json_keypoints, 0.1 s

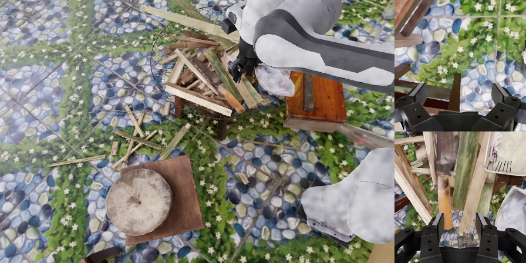R 471 -352 407, 2 5 -100, -32 -94 -5, 42. L 322 274 317, -2 2 -100, -100 2 2, 85. Camera 321 63 987, 24 -30 -92, -80 -60 -2
{"right": {"points": [468.7, -358.4, 526.4, 480.7, -322.8, 408.2, 460.5, -381.6, 404.9]}, "left": {"points": [325.2, 272.0, 437.0, 269.9, 275.1, 318.3, 374.8, 273.5, 315.8]}}

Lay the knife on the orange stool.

{"right": {"points": [478.9, -344.8, 520.7, 491.0, -310.3, 402.2, 470.2, -369.0, 399.4]}}
